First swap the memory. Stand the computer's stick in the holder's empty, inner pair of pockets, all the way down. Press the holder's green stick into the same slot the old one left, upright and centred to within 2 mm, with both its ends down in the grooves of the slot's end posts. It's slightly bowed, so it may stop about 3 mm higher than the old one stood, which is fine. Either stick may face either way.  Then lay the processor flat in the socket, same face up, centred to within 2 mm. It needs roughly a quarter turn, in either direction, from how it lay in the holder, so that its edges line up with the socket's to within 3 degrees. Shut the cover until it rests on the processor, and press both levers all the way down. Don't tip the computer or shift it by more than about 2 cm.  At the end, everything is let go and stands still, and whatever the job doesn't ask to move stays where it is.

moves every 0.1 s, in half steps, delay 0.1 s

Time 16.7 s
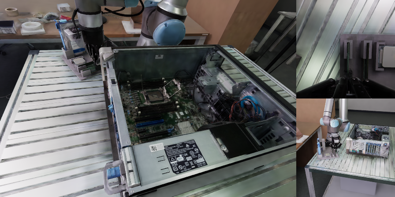C546 R460598381500600500432500574002

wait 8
R502490501
R502480501
R500462500
R497452501
R497442501
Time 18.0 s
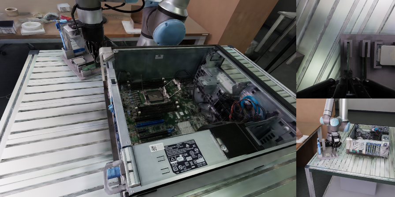C546 R460594381500600500432500574002

R498440499
R498450499
R498462499
R500478500
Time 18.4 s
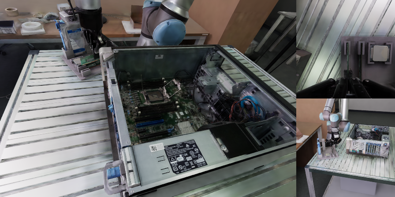C546 R460584381500600500432500574002

R499486502
R500494500
hold
hold
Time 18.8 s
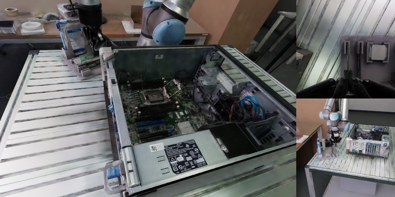C546 R460582381500600500432500574002

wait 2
R499490502
R499478502
R499450502
R498428499
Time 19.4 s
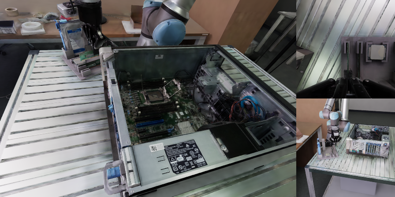C546 R460579382500600500432500574002

R498394499
R500376500
R514370488500502500498
R529378475500506500498
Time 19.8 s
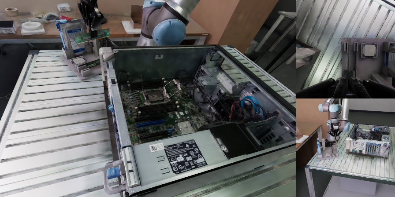C546 R460560381500600500433500574002

R560414445500512500498
R582444428500518500498
R604482410500520500498
R606490407500522500498
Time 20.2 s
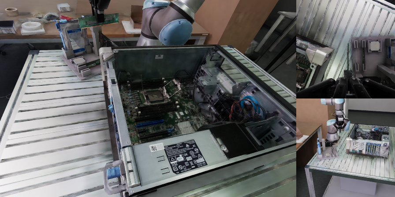C546 R472545371500600500439500579002

R610502405499522497498
R607500405499522497498
R607500405501522498498
R607500405500522500498
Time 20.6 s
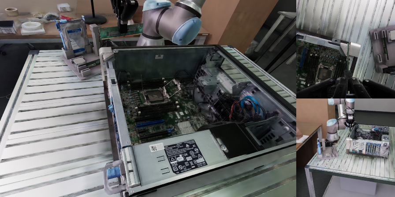C546 R492545354502600500451501587002

R608500404500522500498
R609500406498522499498
R602518409500520500498
R595536417500520500498
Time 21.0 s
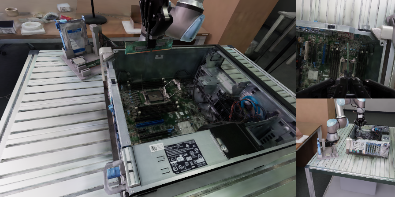C546 R511545337502600500463501593002

R567582442500514500498
R540610463500510500498
R516636489
R508636495
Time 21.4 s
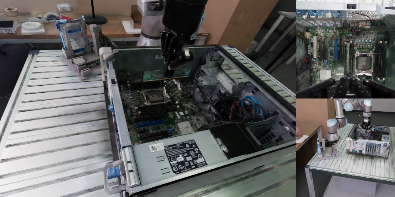C546 R523560326502600499471501596002

R501620503
R499600502
R499570502
R499554502
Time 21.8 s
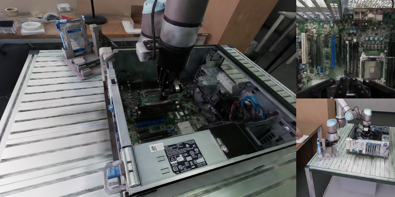C546 R523580326502600500472501596002

R499536502
R499530502
R499520502
R501516503
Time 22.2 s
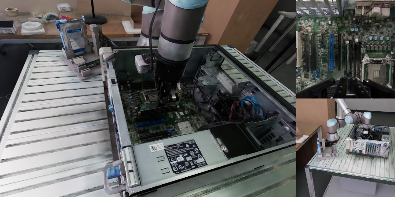C546 R523587326502600500472501596002

R501508503
R501504503
hold
hold
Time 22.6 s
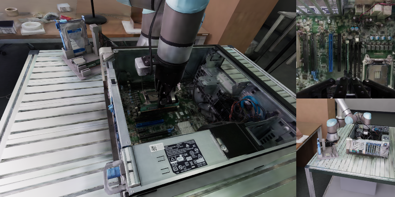C546 R523588326502600500472501596002

R499504502
R501506503
R499508502
R500506500
R500506500
R500504500
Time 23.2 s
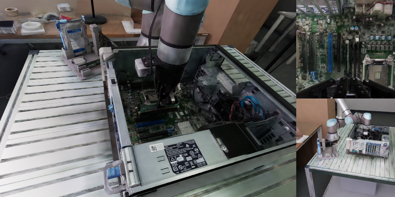C546 R523589326502600500472501596002

hold
R500504500
R501504498
R501504498
hold
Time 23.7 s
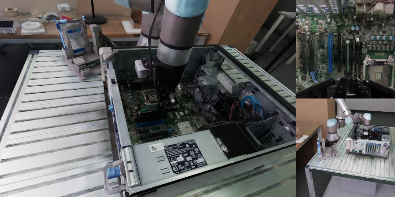C546 R523590326502600500472501596002

R498502499
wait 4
R497500501
R496502502
R496502502
hold
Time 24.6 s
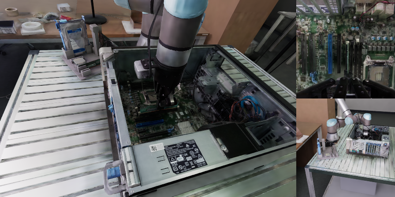C546 R523590326502600500472501596002

R499502502499500502498
hold
R500502500
R501500498501500503498
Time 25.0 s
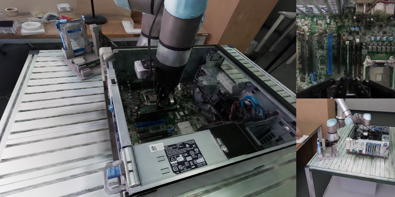C546 R523591326501600499471501596002

R501502498
hold
R501502498499502502498
hold
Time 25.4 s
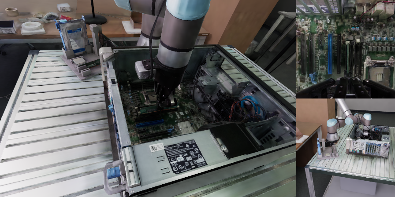C546 R523591326500600499472501596002

hold
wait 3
R500500500499500502498
R500500500498498503498
hold
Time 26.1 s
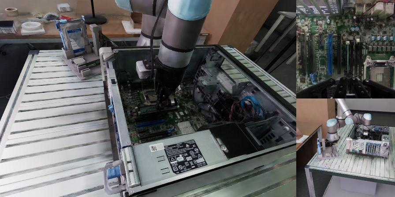C546 R523591326499600499472501596002

R500500500500500504498
hold
hold
hold
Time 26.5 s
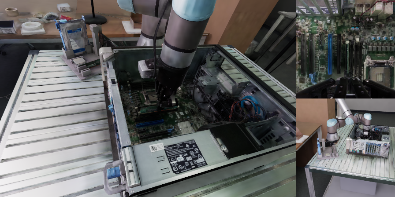C546 R523591326497600498472501596002

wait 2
R498502499504500498498
R499504497
R501504498505500499498
R501502498503500502498
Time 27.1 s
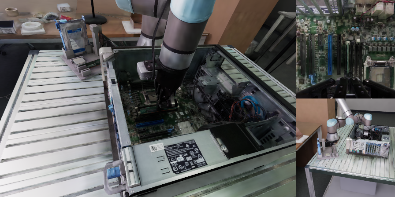C546 R523592326498600500472499596002

R501502498505500503498
hold
hold
hold
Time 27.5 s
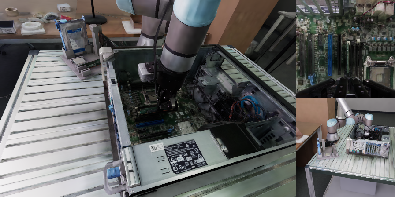C546 R523592326496600503472496596002

hold
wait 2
R500502500500500500520
R500502500500500500520
R500502500500500500520
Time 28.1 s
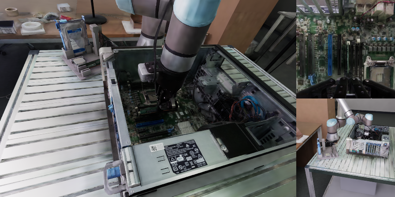C546 R523592326496600503472496596007

R502500501500500500509
hold
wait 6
R499490502
R500478500
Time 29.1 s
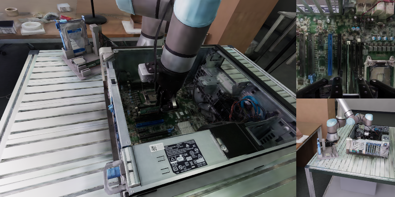C546 R523592326496600503472496596022

R499448502
R497424501
R485410529498500496500
R475412555496500495500
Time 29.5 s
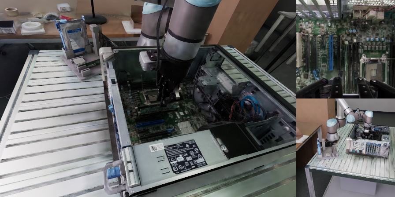C546 R523582327496600503472496596022

R472428567496500495500
R477442558498500496500
R483464541
R486474531
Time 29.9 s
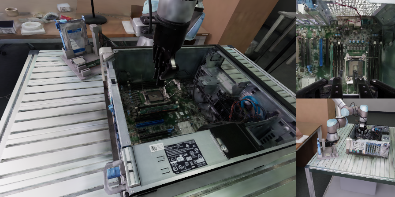C546 R518569337499600501472499596022

R493488517
R496492511498500499500
R498498503
hold
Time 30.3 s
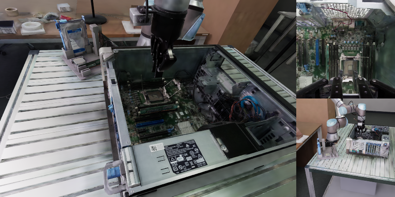C546 R517567340500600500472500596022

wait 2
R500490500
R500478500
R494446503500496500500
R490424506500492500500
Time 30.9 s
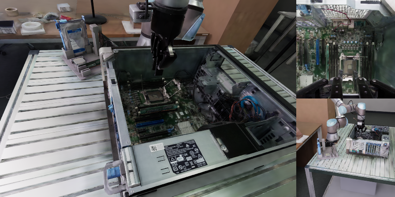C546 R517564341500600500472500596022

R457416526500468500500
R431424543500450500500
R397454565500426500536
R385476574500418500536
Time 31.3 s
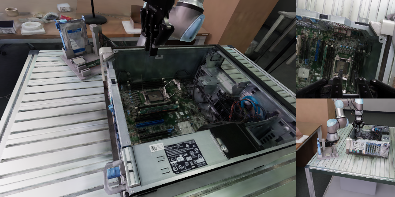C546 R508551346500600500451500587022

R375498582500410500536
R376500580500410500524
R378502581500410500511
R378500581500410500500
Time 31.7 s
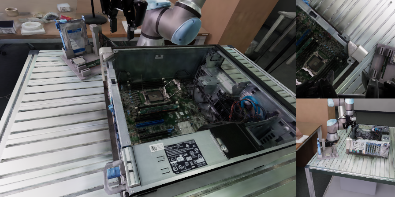C546 R486549360500600500412500548058

R378500581500410500500
R376500580500410500500
R376500580500410500500
R374498579502410501500
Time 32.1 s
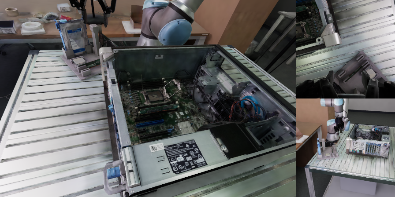C546 R463549375500600500400500492058

R381510576502414501500
R386522572500418500500
R420564553500442500500
R448596532500462500500
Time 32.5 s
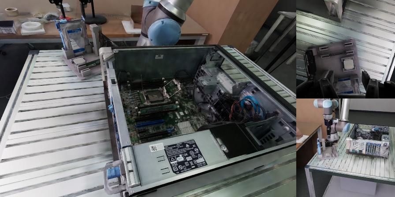C546 R442552388500600500418500442058

R483624513500486500500
R491628507
R502608501
R503588499
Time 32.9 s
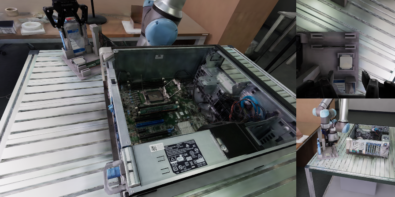C546 R437573391500600500425500433058

R503556499
R500542500
R500522500
R500514500
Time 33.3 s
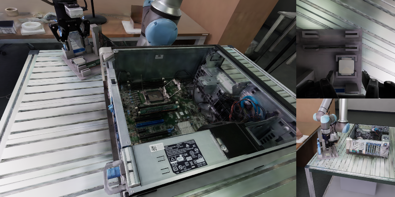C546 R437584391500600500425500433058

R503506499
hold
hold
hold
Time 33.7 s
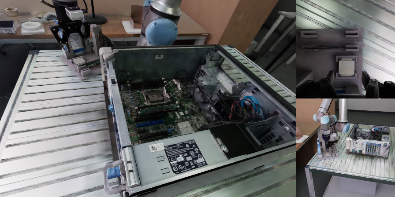C546 R437585391500600500425500433058

hold
R500510500
R500522500
R500542500
R502552501
R502550501
